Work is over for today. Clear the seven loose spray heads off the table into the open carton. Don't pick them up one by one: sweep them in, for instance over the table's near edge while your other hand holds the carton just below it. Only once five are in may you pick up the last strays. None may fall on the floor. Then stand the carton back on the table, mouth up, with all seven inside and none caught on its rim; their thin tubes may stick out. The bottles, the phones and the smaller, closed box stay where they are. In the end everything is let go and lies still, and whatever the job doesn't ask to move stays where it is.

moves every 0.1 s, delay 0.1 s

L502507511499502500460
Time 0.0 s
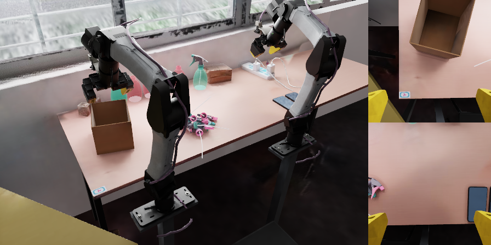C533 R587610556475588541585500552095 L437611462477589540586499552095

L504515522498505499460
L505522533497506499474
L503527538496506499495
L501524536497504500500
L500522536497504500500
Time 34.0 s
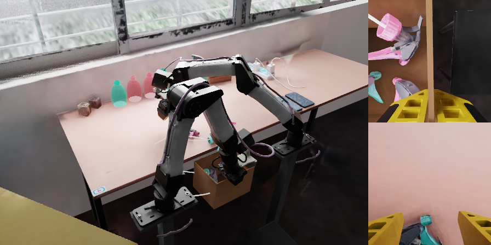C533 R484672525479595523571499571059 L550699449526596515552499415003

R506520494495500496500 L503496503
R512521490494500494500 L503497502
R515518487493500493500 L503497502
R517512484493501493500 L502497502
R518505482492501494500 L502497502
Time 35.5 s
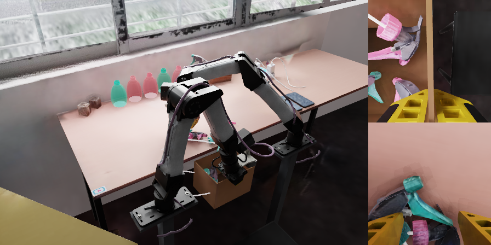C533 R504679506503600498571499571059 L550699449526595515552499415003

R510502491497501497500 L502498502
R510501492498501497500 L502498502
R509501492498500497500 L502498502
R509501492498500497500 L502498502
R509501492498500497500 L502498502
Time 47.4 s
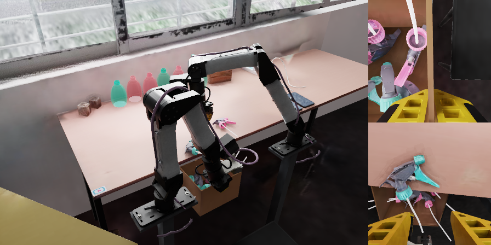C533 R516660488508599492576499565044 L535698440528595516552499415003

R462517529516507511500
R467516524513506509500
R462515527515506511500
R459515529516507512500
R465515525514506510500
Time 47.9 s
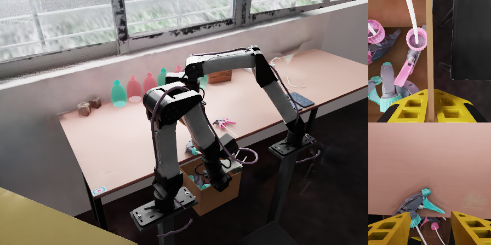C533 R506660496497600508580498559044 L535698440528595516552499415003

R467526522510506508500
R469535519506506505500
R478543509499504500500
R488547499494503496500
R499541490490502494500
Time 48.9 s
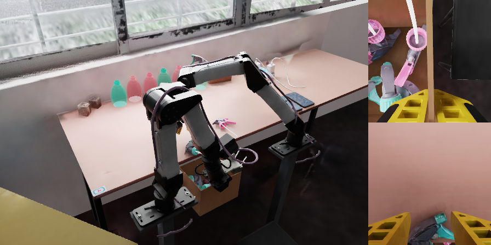C533 R500673496498600504585500553044 L535698440528595516552499415003

R520524469488500490500
R521520466488500490500
R521516466488500491500
R522513467488500492500
R522510467488500492500
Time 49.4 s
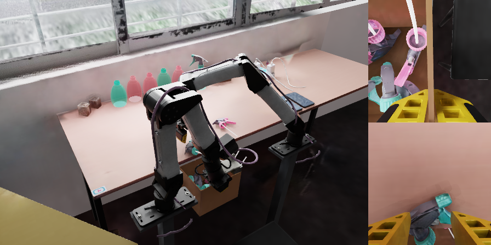C533 R507678486508599491585498553044 L535698440527595516552499415003

R521505467488500493500
R521503467488500493500
R523504467488500493500
R523502468488500493500
R522500469489501493500
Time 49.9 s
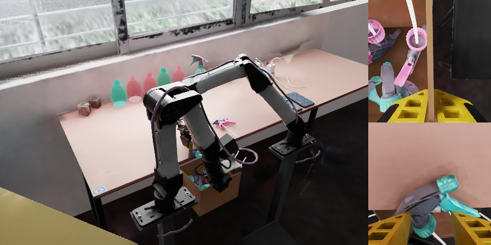C533 R513678476515597479585499553044 L535698440527595516552499415003

R516487480492501495500
R512474492494501496500
R510465509497501498500
R509461520
R510463528499501500500
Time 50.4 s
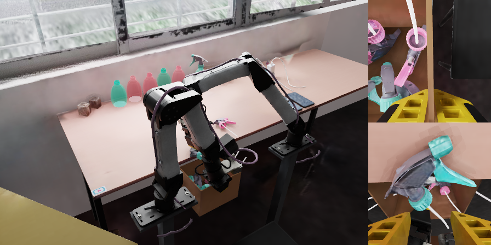C533 R518672472519594473585498553043 L535698440527595515552499415003

R513476536501502500500
R515488539502502501500
R516497542504502501500
R513502530503500500500
R510505531504500501500
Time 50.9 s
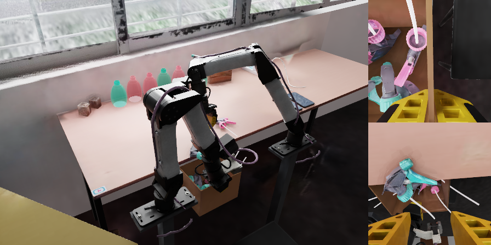C533 R522662487515595473589498546043 L535698440527595515552499415003

R510506533504500502500
R512506540505501502500
R507504533504500503500
R505504535505500504500
R507506535505500504500
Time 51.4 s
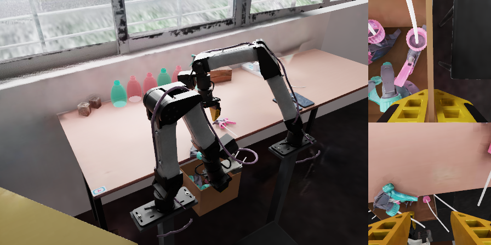C533 R527662500514596477591497541043 L535698440527595515552499415003

R509507540506501504500
R506506532505501503500
R505505535505501504500
R506506536506500504500
R508506541506501504500
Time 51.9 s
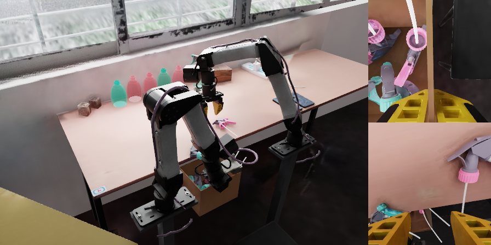C533 R530662513510598481593497536043 L535698440527595515552499415003

R506505533505500503500
R506505535505500503500
R507505536506500503500
R508505542506501504500
R505505534506500503500
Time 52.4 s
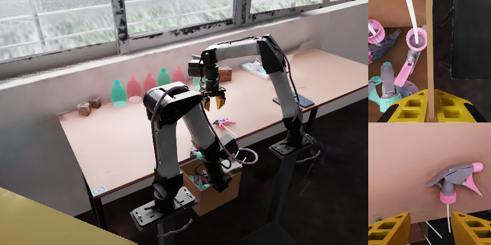C533 R534663527507599486595497530043 L535698440527595515552499415003

R505505534506500503500
R504504531506499503500
R503504531505499504500
R502504531505500504500
R501504527505500503500
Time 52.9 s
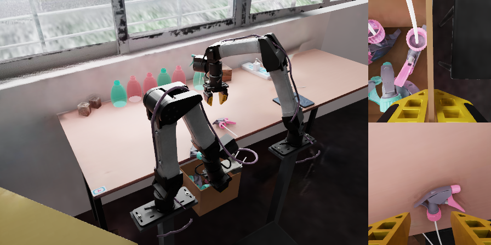C533 R538663538505599490597498526043 L535698440527595515552499415003

R498503522505499503500
R496504519504498503500
R495504518504498503500
R496505518504499502500
R497506517503499502500
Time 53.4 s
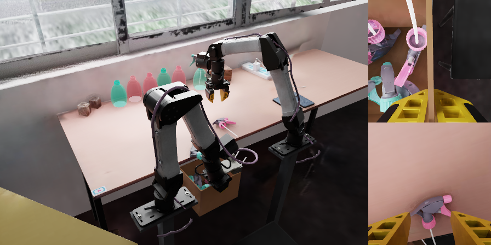C533 R540662544503600493597498524043 L535698440527595515552499415003

R497507517503499502500
R497508516503499502500
R496508514503498501500
R495508511502498501500
R494508509502498501500
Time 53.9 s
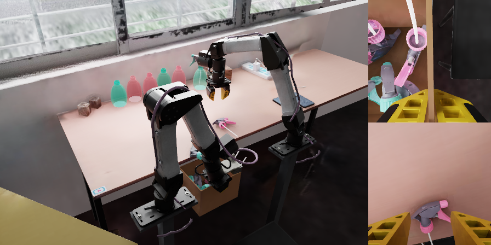C533 R541662548502600495597499522043 L535698440527595515552499415003

R495509508
R495510507
R495510507
R495510507
R495510507
R495510507
R496510506
R498509504
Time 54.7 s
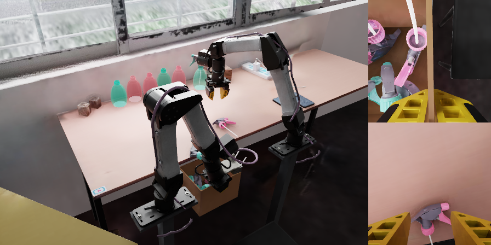C533 R540662549501600497597500523043 L535698440527595515552499415003

R499505503
R500502501
hold
hold
R493501489501498500481
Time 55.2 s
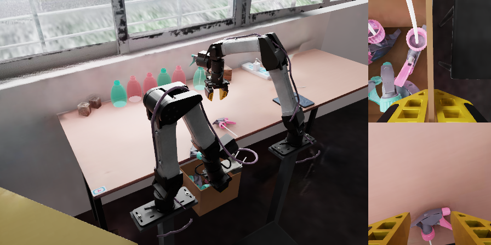C533 R539664550501600497597500524043 L535698440527595515552499415003

R484501479502496501481
R477501469503495501490
R472501460504494502500
R473500460504495502500
R475498463505497503500
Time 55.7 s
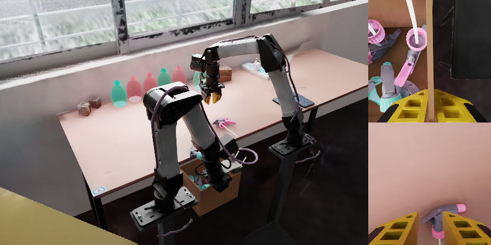C533 R531665541500600500595500533025 L535698440527595515552499415003

R475495465506498503500
R475495465506498503500
R474495464506497503500
R473495465506497504500
R471495467506498504500
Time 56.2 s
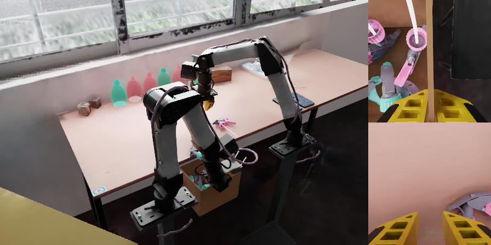C533 R521665526498600506591499542025 L535698440527595515552499415003

R469497468506498504500
R469500467506498503500
R471501466506497503500
R472501466506497503500
R472500466506497503500
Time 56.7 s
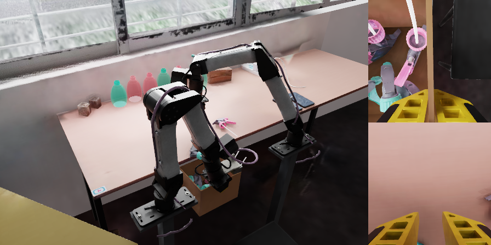C533 R509665512493599513587499549025 L535698440527595515552499415003

R472500467505498502500
R482513471499499498500
R494527475493500493500
R504527484492502492500
R510527483489502491500
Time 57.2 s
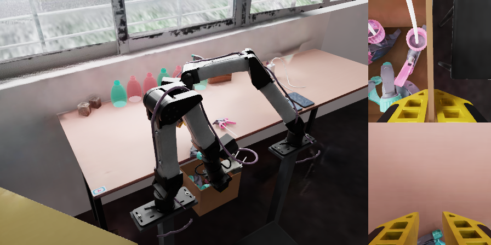C533 R499669500491599514583500555025 L535698440527595516552499415003

R512522480487502491500
R514519477485502491500
R517520476485502490500
R519517475485503490500
R521513473486503490500
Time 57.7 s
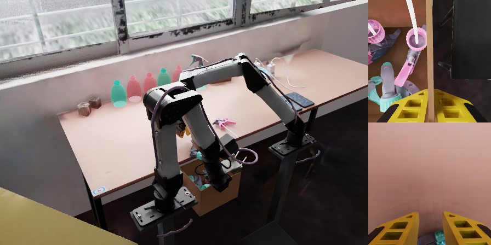C533 R501677495500600501583500555025 L535698440527595516552499415003

R524511471487503490500
R526509469488502489500
R527507468488502489500
R526503466488502490500
R526501465488502490500
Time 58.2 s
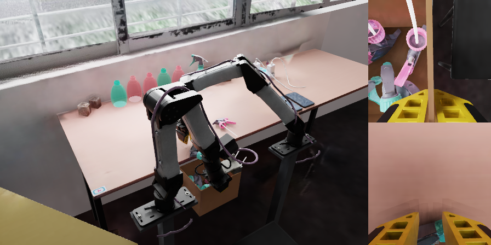C533 R506681488507599489584500554025 L535698440527595516552499415003

R526498466488502491500
R525495467489502491500
R526493467489502492500
R524487468489502493500
R525484468490502493500
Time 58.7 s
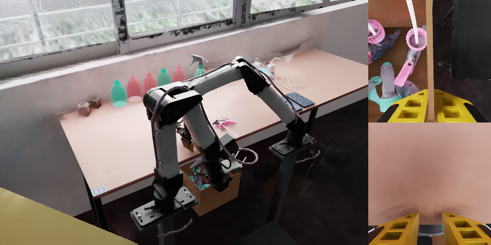C533 R512683478515596478584499554025 L535698440527595515552499415003

R521471479492502494500
R518458490494502495500
R517444510497503497500
R516434524498503500500
R519445537500505501500
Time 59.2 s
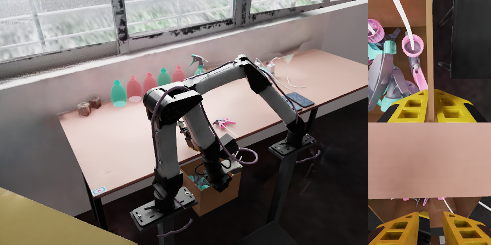C533 R516676475520594473584498554025 L535698440527595515552499415003

R523461543502505500500
R525477541503504499500
R527488538504503498500
R526492538505502499500
R523490539505502501500
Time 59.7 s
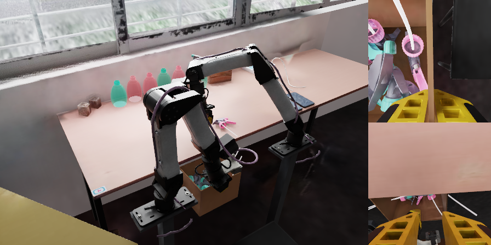C533 R521666493515595474589498546025 L535698440527595515552499415003

R519489541506503503500
R516489542506503504500
R516491542506503504500
R516492541507503504500
R516492541507502504500
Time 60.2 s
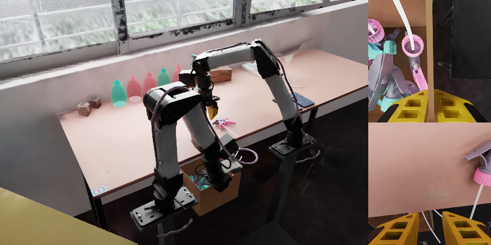C533 R527666511512597480592497540025 L535698440527595515552499415003

R516491540507502504500
R515491541507502504500
R516491541507503504500
R516491541507503504500
R515491538506502504500
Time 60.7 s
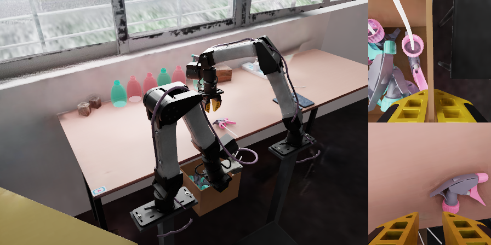C533 R532666529508599487594497534025 L535698440527595515552499415003

R513491533506502504500
R511491527505501503500
R508490522505501503500
R506490516504500503500
R504490514504500503500
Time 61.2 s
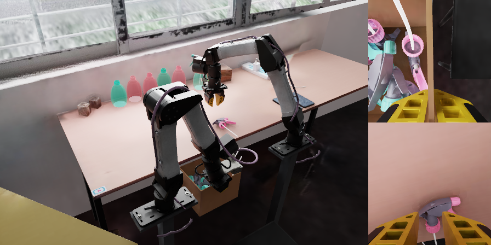C533 R537666542505600492596497529025 L535698440527595515552499415003

R502490512503500503500
R502490510503500503500
R501490510503500503500
R501491509503500503500
R501491509503501503500
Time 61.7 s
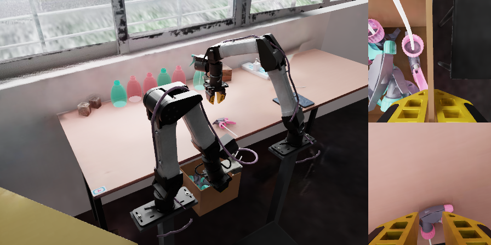C533 R538666546504600494596498528025 L535698440527595515552499415003

R501491509503501503500
R500491506502500502500
R499491503
R499491501
R500493499
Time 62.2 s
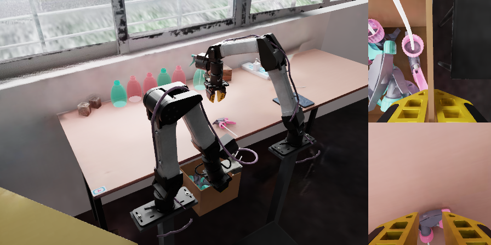C533 R539666549502600496596499528025 L535698440527595515552499415003

R501494499
R501494499
R501494499
R501494499
R501494499
R501494499
R501494499
R501494499
R501494499
R500494499
R500496500
R500498500
hold
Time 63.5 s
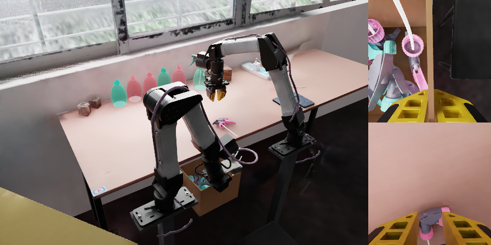C533 R539664549502600497596499528025 L535698440527595515552499415003

hold
R500510496496500499514 L510500506
R501521493492499498514 L520500512
R502530487488499496508 L531499520
R504539481484499495500 L537498523
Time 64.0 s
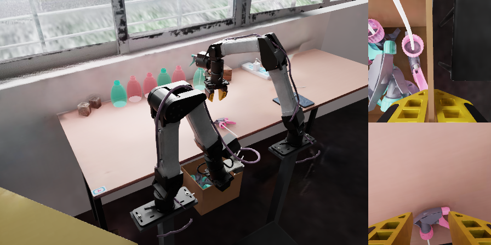C533 R539664549501600496596500529038 L538699442527595515552499415003

R505539481484499494500 L528498516
R507537478484499494500 L526500514
R507532477485500494500 L525502514
R507527479487500495500 L520504511
R508527476487500494500 L525502513
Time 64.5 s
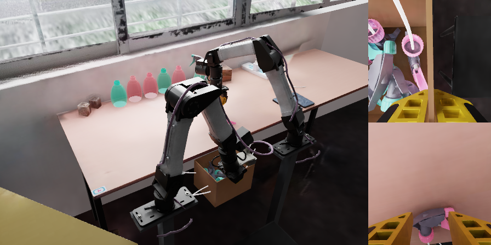C533 R539671545504599485596500530038 L552698452528595516553499415003

R510527473486500494500 L527501514
R509525475487500494500 L522502511
R510523472487500494500 L525501512
R510520468488500494500 L527501513
R510518470489500495500 L521503509498500503497
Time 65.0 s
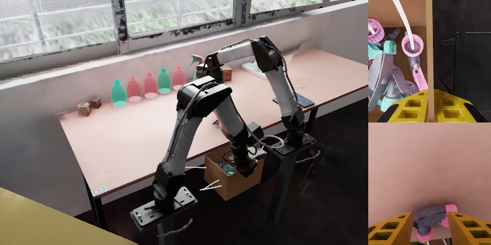C533 R542675540507597476596500529038 L563698459529594517553499415003

R508514467490500496500 L520503508
R507510467491501497500 L516502505
R508507464492501498500 L510504501498500503497
R507504464494502499500 L505503498
R507503464495502500500 L499502495
